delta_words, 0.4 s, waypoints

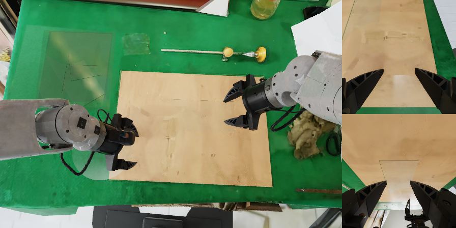R 159 685 241, -50 86 2, -4 0 -100, 60. L -108 734 139, 46 89 -2, -4 0 -100, 85. Camera 750, 0 95 32, 100 0 0

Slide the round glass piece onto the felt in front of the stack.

R left 1 tipaway 0 open 1 L left 12 down 1 near 2 tipaway 0 open 1
